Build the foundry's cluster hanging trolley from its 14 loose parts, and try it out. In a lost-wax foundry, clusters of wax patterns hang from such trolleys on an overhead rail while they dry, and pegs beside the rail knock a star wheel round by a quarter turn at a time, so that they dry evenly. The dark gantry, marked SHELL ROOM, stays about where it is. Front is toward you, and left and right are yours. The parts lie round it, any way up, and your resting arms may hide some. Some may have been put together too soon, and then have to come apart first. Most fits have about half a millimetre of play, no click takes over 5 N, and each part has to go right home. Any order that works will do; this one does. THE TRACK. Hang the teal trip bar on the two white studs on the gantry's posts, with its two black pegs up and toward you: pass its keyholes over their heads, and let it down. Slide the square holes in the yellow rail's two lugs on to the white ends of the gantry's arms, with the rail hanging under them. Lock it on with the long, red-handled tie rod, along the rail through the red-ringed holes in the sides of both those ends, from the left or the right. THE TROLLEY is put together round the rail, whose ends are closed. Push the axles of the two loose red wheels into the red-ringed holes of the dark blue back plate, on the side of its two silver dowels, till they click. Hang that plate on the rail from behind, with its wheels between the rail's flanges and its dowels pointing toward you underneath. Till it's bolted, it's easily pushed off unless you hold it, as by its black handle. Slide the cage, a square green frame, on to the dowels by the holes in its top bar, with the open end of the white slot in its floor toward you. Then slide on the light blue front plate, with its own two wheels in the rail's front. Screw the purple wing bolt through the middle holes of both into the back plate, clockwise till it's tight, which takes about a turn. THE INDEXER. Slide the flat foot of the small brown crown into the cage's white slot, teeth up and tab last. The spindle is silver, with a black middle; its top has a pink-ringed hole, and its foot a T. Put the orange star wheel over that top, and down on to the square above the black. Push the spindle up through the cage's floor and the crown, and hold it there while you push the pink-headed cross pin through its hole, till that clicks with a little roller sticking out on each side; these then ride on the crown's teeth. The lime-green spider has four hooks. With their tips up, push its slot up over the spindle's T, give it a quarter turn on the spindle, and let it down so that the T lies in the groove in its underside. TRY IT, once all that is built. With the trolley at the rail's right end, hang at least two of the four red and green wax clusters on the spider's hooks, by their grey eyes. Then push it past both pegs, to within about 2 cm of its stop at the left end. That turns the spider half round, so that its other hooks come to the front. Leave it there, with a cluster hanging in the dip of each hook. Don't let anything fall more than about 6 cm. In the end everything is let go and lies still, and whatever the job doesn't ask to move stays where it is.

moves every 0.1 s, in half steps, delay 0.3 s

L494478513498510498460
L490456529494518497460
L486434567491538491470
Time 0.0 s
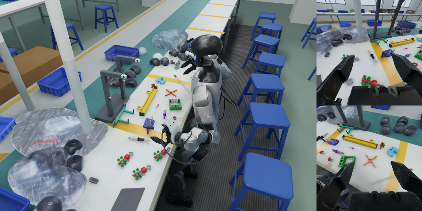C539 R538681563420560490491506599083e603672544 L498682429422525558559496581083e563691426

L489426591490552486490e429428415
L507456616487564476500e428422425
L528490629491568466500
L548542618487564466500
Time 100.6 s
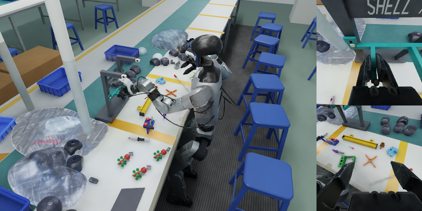C539 R538681563420560490491506599083e603672544 L441686502419554524529501596009e509676466

L498496500
L498496500
L498496500
L498496500
L498496500
L498496500
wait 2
L500498500
L502500500
L502502500
L502504500
L500508498
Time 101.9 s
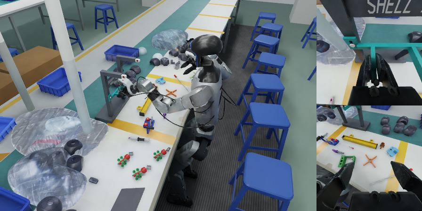C539 R538681563420560490491506599083e603672544 L441686503419554524529501596009e509676466

L499510496
L499510494
L501512494
L501510496
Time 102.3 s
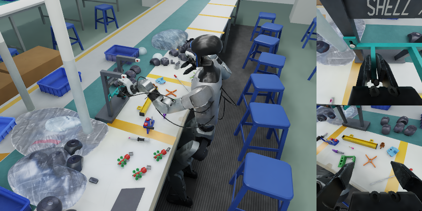C539 R538681563420560490491506599083e603672544 L441686503419553525529501596009e509676466

L502508500
L503508505
L503508507
L503508505
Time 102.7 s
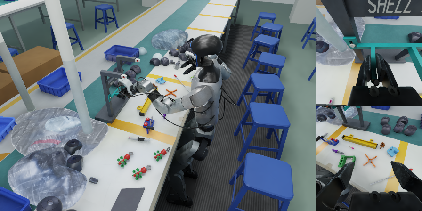C539 R538681563420560490491506599083e603672544 L441686502419553525530501596009e509676465

L503510505
L502510500
L500512498
L502512498
L502512498
L500512498
L500512498
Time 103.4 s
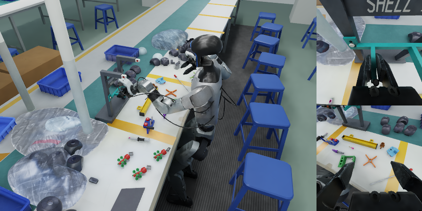C539 R538681563420560490491506599083e603672544 L441687503419553524529501596009e509676466

L500512498
L500512498
L501512496
L501512496
L501506496
L501500496496500499492
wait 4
L502504500
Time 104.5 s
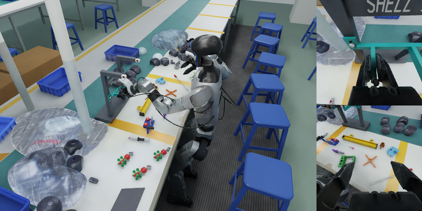C539 R538681563420560490491506599083e603672544 L441687503419553524530501595009e509676466

L502506500
L502506500
L502508500
L502510500
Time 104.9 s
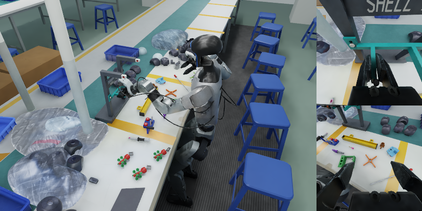C539 R538681563420560490491506599083e603672544 L441687502419553524530502595009e509676465

L500510500
L502512500
L500512498
L500512498
L502512498
L500510498
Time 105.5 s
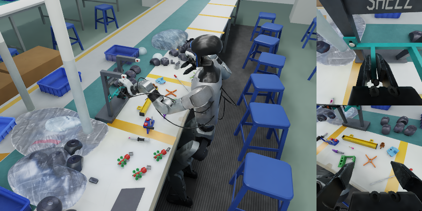C539 R538681563420560490491506599083e603672544 L441687502419553524530503595009e509676465

L500508498
L502508498
L502506498
L502506498
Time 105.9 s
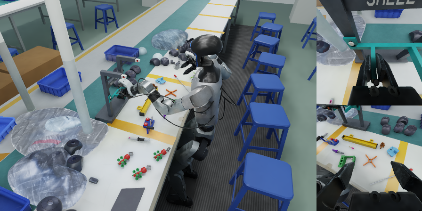C539 R538681563420560490491506599083e603672544 L441688502418553524530503595009e510677465

L502506500
L502506500
L502506500
L502506500
L502504500
hold
L502504500
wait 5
L500506500
L500508500
L500508500
L500506498
L500504498500498500516
L500504498500498500516
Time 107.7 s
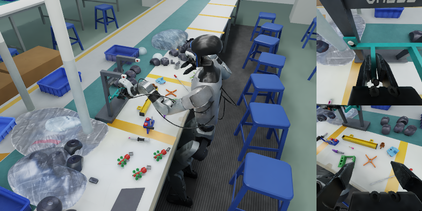C539 R538681563420560490491506599083e603672544 L441689503419553524530502595009e510677465

L498500500500498500513
L494484501
L494484501
L496488501
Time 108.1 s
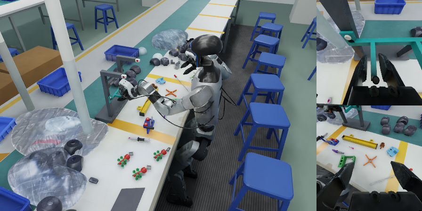C539 R538681563420560490491506599083e603672544 L442692502420555524530502595023e510678465

L498490502
L498492502
L498496500
hold
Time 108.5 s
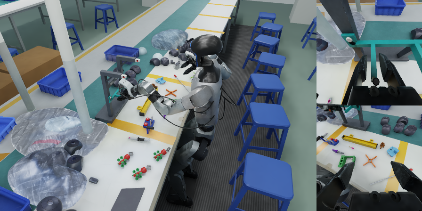C539 R538681563420560490491506599083e603672544 L442690502419554523529502596024e510678465

hold
hold
L515492494
L530482490
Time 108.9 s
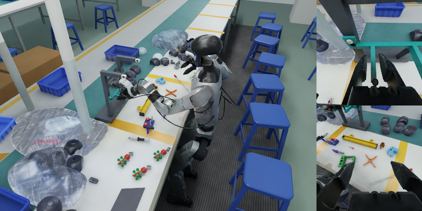C539 R538681563420560490491506599083e603672544 L441689503419553524529502596024e510678465

L542474488
L548474491
L548474489
L548476487
L549476485
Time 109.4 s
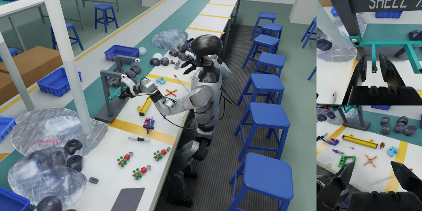C539 R538681563420560490491506599083e603672544 L445686501418553523528503596024e511679466

L549476485
L550476491500506498500
L551476499502508498500
L536488505502508498500
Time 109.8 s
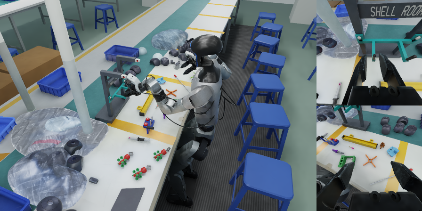C539 R538681563420560490491506599083e603672544 L453680497417552521526503596024e513680469

L521498505500506498500
L510506503
L508508503
L507508505497504495500
